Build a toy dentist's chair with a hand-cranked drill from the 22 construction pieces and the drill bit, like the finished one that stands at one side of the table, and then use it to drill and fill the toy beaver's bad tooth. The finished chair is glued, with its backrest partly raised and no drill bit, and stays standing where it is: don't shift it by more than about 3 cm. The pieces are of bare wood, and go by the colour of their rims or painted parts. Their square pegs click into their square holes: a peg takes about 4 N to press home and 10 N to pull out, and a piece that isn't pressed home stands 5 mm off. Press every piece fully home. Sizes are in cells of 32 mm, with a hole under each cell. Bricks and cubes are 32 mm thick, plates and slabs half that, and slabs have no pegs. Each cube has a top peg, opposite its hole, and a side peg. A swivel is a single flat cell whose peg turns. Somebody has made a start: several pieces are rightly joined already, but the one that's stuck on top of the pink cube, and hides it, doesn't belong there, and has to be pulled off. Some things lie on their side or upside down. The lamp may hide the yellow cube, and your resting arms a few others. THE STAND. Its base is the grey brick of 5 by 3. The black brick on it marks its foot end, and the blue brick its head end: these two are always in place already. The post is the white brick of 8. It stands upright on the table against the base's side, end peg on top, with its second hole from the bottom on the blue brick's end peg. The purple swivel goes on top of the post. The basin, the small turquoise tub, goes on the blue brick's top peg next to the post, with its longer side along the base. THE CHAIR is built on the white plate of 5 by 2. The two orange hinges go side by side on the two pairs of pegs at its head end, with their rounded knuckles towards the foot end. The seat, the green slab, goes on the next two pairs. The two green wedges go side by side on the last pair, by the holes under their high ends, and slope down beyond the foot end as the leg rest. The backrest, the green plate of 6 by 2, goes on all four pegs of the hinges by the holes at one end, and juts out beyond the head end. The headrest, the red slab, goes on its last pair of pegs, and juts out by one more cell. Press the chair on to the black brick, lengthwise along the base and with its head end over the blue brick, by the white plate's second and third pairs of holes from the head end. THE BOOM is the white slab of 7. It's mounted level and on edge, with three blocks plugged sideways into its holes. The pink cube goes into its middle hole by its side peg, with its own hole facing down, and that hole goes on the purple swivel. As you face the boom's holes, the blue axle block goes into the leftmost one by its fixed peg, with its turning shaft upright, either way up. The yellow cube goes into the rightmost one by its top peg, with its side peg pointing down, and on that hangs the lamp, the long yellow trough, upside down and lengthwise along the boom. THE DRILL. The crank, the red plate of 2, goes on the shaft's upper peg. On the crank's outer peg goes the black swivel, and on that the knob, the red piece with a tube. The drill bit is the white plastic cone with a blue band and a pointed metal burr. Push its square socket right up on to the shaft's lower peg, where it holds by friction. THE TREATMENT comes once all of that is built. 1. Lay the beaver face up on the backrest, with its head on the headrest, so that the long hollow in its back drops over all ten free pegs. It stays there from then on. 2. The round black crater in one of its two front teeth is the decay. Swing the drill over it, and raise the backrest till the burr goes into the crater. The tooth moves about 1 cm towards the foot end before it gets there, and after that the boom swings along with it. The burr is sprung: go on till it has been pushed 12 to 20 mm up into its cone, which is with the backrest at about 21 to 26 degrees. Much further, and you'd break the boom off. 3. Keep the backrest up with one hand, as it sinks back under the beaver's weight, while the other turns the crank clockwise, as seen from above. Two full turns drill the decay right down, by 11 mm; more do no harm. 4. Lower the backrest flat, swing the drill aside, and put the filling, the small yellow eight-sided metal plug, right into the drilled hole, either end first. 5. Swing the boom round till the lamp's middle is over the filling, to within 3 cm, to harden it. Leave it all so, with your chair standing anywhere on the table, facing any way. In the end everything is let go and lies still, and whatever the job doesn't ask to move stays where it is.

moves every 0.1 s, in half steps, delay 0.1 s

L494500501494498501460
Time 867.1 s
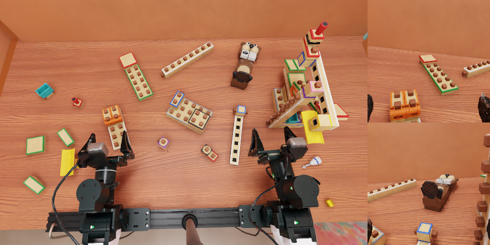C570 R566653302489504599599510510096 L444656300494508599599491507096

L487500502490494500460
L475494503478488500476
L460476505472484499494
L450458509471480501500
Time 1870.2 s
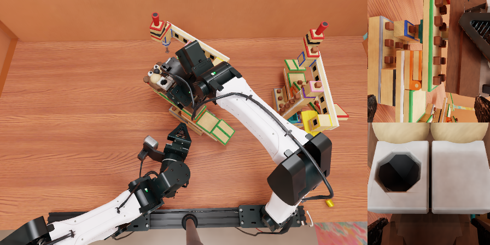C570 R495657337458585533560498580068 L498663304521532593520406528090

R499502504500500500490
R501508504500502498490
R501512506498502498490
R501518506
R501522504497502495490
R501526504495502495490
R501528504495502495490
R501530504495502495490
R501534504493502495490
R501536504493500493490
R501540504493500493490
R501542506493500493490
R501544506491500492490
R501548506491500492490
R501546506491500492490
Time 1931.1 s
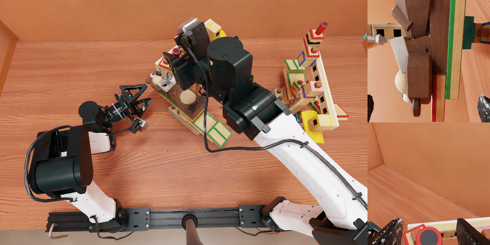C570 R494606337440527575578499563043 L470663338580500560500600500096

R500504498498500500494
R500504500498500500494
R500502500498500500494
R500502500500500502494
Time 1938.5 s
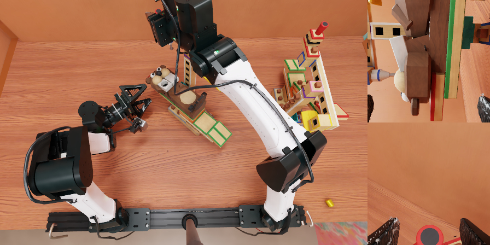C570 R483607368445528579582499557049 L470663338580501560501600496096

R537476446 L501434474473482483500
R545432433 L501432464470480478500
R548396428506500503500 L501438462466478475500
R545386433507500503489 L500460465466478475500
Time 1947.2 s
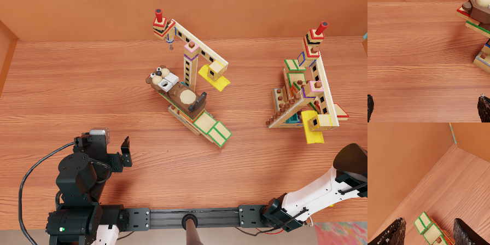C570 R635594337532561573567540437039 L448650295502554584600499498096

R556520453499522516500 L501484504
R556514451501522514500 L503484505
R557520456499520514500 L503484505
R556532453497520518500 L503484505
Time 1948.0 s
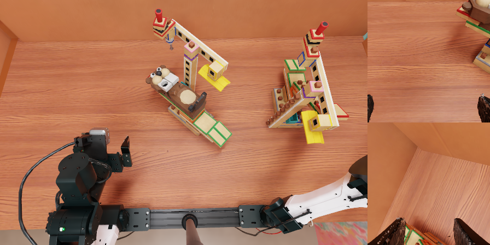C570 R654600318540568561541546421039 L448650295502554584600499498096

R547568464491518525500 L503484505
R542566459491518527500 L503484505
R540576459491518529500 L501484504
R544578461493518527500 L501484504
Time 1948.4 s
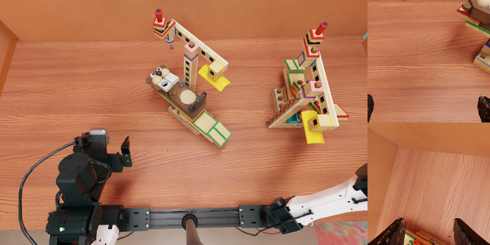C570 R661607310539575553526546415039 L448650295502554584600499498096

R537576456493518527500 L503484505
R528570450495518528500 L503484505
R524562450497518526500 L501484504
R518562448497520526500 L501484504
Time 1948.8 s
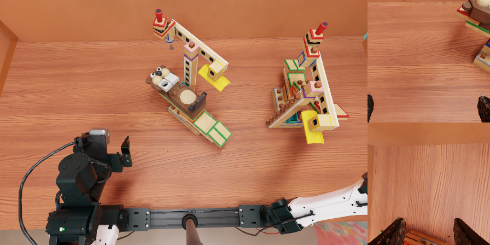C570 R668619301533583545509545411039 L448650295502554584600499498096

R512558447498520524500 L501484504
R508554447498520522500 L503484505
R502548443500520520500 L503484505
R499546441500520520500 L501484504
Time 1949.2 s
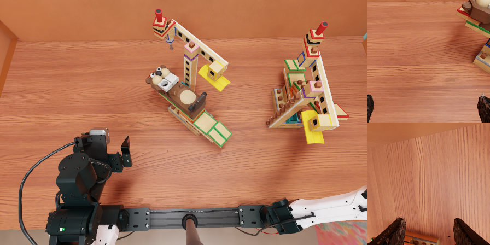C570 R671631291525589539492542410039 L448650295502554584600499498096

R495544442500520520500 L501484504
R492548444500520520500 L501484504
R488550443502520523500 L503484505
R486548444502520523500 L503484505
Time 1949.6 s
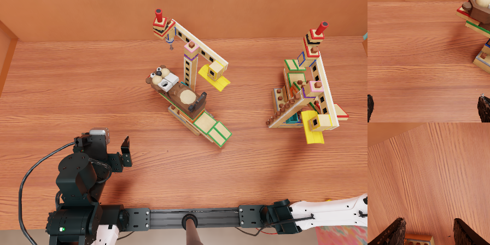C570 R671640280519592534476538411039 L448650295502554584600499498096

R482548446502520523500 L501484504
R476550445502522521500 L501484504
R475548449502520521500 L501484504
R469546447504522521500 L503484505
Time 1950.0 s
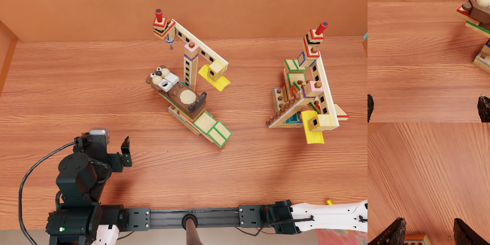C570 R669649269510594532460533415039 L448650295502554584600499498096

R465548449504522523500 L503484505
R464546451504522521500 L501490504
R460546454504522521500 L501494504
R456548455504522521500 L501494504
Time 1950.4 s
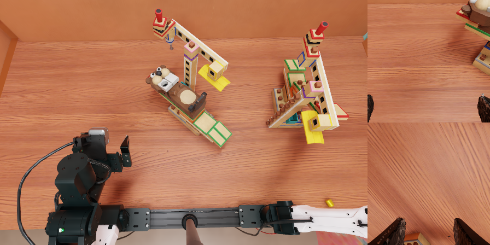C570 R664658259502595531445527421039 L448649295502553585600499498096

R455544459504522521500 L503494505
R450544460506522522500 L503494505
R446544461506524523500 L501494504
R447540466506522522500 L501494504
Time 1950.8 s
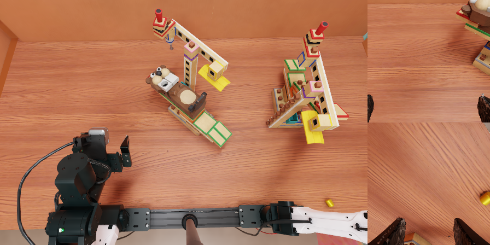C570 R656666251494594533432520429039 L448649295502553585600499498096

R445540469506522522500 L501494504
R440542472508524522500 L501494504
R442538475507522520500 L501494504
R441536479507522520500 L502494502
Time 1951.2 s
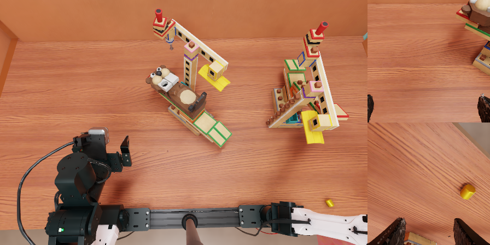C570 R647673244486592536421512439039 L448649295502553585600499498096

R442532485507520520500 L504494503
R449526488507518518500 L504494503
R456522494506516513500 L502494502
R462520497506514511500 L502494502
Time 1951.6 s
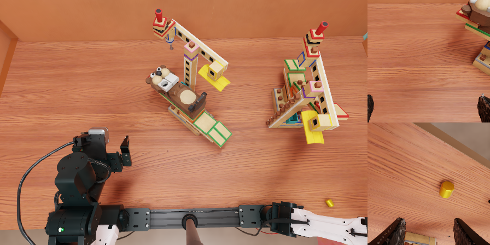C570 R638679241481589540414505449039 L448649295502553585600499498096

R465516500506512509500 L502494502
R475512501505508507500 L502496502
R480512507503506505500 L502494502
R482512509503504505500 L502496502
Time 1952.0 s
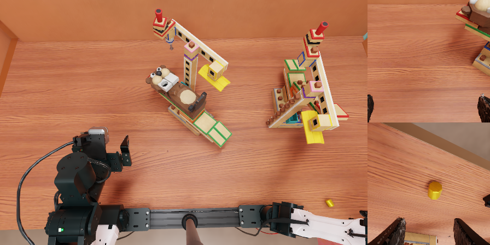C570 R634681240479588543411501453039 L448649295502553585600499498096

R482514509503504505500 L502496502
R484514509504504503500
R486514510
R488514512
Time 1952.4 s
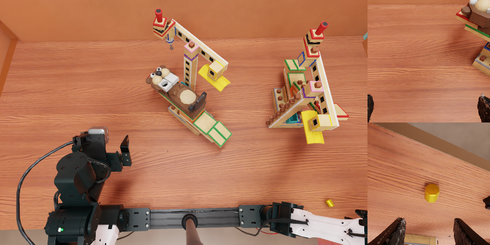C570 R632683240479587543411501455039 L448648295502553585600499498096

R490510510
R490504508
R492502509
R493502507
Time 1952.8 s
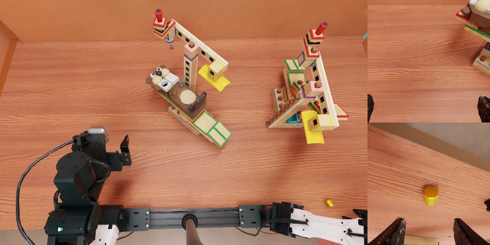C570 R631685241479587544410501456039 L448648295502553585600499498096

R493502507
R493502507
R493502507
R493502507
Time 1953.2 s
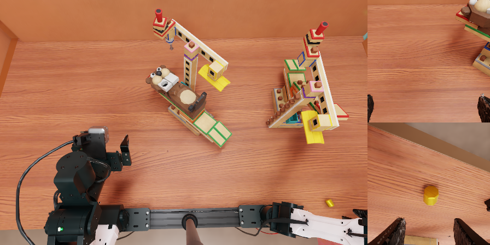C570 R631685241479587544410501456039 L448648295502553585600500498096

R495500507
R497500506
hold
hold
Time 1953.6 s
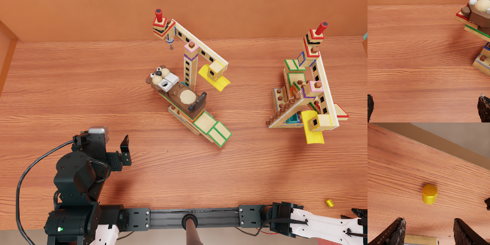C570 R630685241479587545410501456039 L448648295502553585600500498096

hold
R494520509502506502500
R489538516501512504500
R487534516501512506500
R486528518501508506500
R492528521
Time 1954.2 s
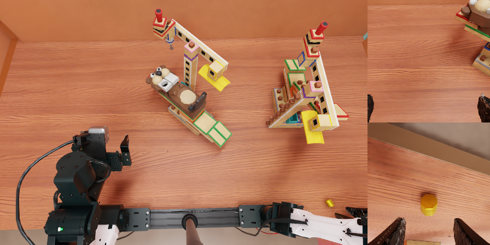C570 R629690242481587546408501461039 L448648295502553585600500498096

R492524521
R492522519
R493520517
R491520517
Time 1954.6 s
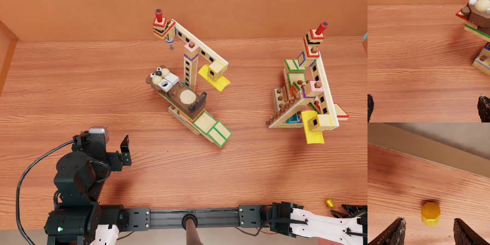C570 R629693245482587546407501462039 L448648295502553585600500498096

R491520515
R493518513
R493520513
R493522513501498504500
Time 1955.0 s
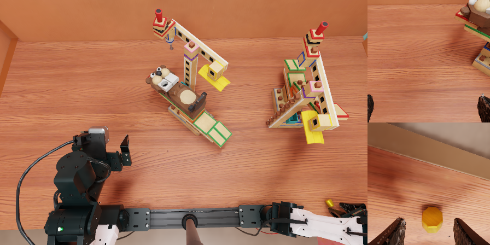C570 R629695246483587546407502462039 L448648295502553585600500497096

R492520513
R490516510501498506500
R490512508501498506500
R493510507501498506500
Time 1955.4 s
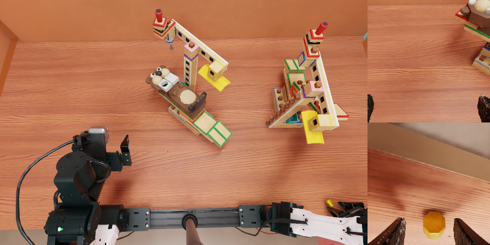C570 R629697247484588546407503463039 L448648295502553585600500497096

R495510507501498506500
R495510507
R495510507
R495510505
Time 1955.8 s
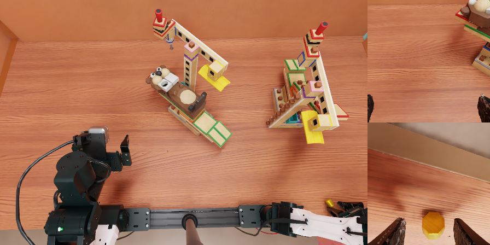C570 R629697247484587546407502463039 L448648295502553585600500497096

R495510505
R495510505
R495510505
R495510505
R495508505
R499504504
hold
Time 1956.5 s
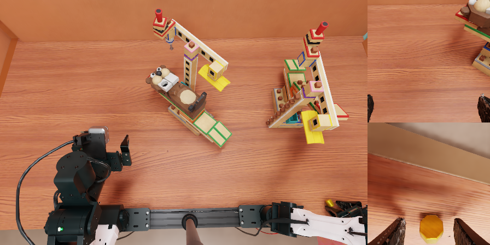C570 R628698247482587546407500462039 L448648295502553585600500497096

hold
R500500500500500500461
R500500500500500500461
R500500500500500500482
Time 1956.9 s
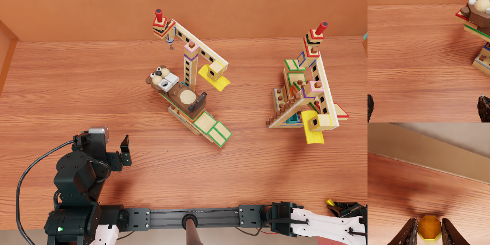C570 R628698247482587546407500462019 L448648295502553585600500497096

R500500500500500500482
R500500500500500500482
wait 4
R504490503502500498490
R505478505
R517466507501496492490
R527454507501492486490
R555452512497484471490
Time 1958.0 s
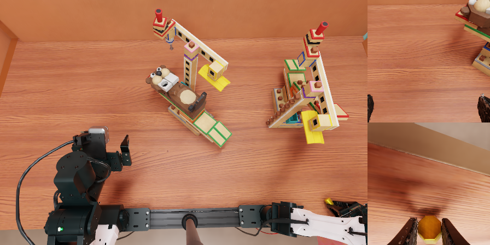C570 R627696248479586547408499461019 L448648295502553585600500497096

R572454518495476462490
R581458525496470457490
R583460526494466454490
R582458530494464454490
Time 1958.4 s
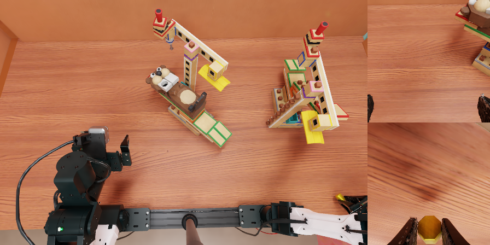C570 R636692252487589544414511451019 L448648295502553585600500497096

R581454534493464452490
R580452537493464452490
R576448539493464452490
R575442543493464452490
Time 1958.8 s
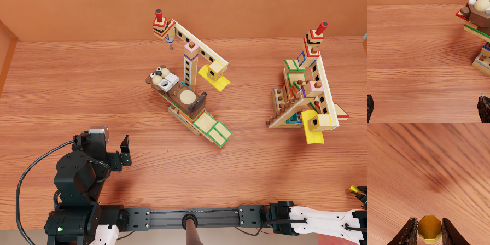C570 R647688260498591541428527436019 L448648295503553585600500497096

R575438547493464452490
R555446531495474462490
R553444532495476462490
R556440539496474458490
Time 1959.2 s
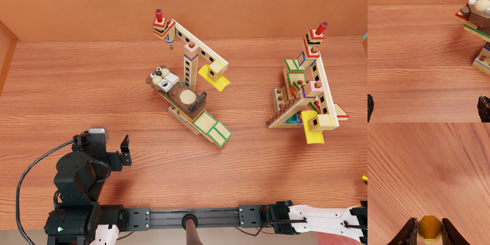C570 R655684267507591541445538426019 L448648295503553585600500497096

R552440536495478462490
R551434542497476461490
R554428549496474457490
R557416564497468451490
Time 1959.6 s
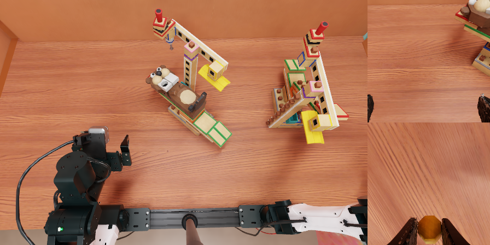C570 R661679275515590542460544420019 L448648295503553585600500497096

R554410571497466449490
R548408572499468449490
R544406571499470451490
R537402572499470451490
